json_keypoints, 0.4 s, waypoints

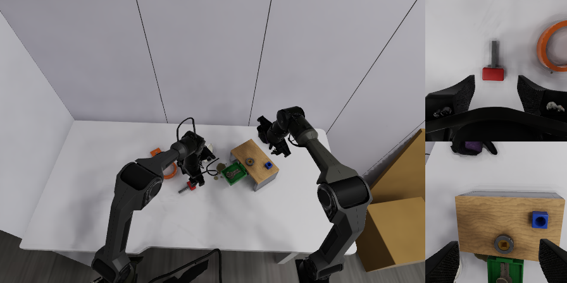R 405 -194 202, 24 7 -97, -82 -53 -24, 71. L 334 101 64, -12 13 -98, 84 54 -3, 60. Camera -116 30 977, 56 -2 -83, -2 -100 1
{"right": {"points": [376.1, -202.7, 318.4, 441.5, -170.3, 212.9, 367.6, -218.3, 191.4]}, "left": {"points": [347.6, 85.2, 181.9, 367.2, 122.4, 62.6, 299.8, 78.9, 64.9]}}

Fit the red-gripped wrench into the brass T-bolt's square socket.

{"right": {"points": [378.0, -202.3, 320.7, 445.7, -171.3, 216.4, 372.4, -218.0, 193.7]}, "left": {"points": [346.3, 76.2, 128.1, 366.7, 117.0, 10.1, 298.2, 75.6, 11.0]}}
